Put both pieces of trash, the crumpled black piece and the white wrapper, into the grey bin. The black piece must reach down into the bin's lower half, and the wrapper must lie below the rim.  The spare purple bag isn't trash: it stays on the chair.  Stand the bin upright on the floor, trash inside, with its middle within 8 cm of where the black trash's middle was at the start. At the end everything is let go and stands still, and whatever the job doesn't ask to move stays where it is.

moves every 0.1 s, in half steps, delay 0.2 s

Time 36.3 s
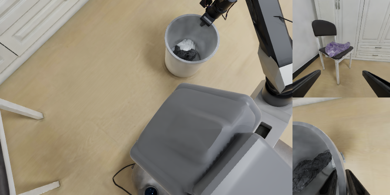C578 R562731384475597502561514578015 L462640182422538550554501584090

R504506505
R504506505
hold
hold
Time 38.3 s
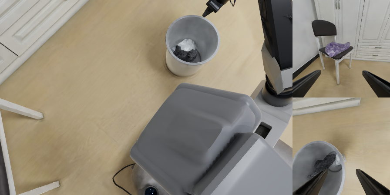C578 R562711387473596503561515578059 L462640182422538550554501584090

hold
hold
hold
hold
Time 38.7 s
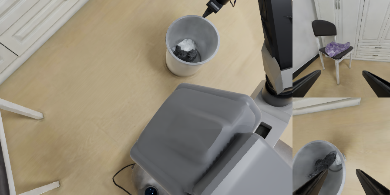C578 R562711386474596502561515578059 L462640182422538550554501584090

hold
hold
hold
hold
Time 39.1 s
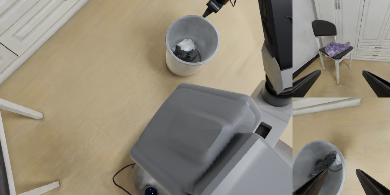C578 R562711386474596502561515578059 L462640182422538550554501584090

hold
hold
hold
hold
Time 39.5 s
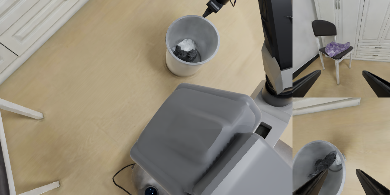C578 R562711386474596502561515578059 L462640182422538550554501584090

hold
hold
hold
hold
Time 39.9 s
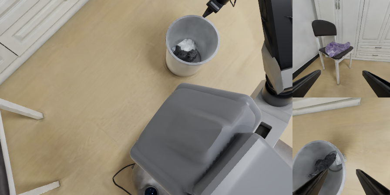C578 R562710386474596502561515578059 L462640182422538550554501584090

done
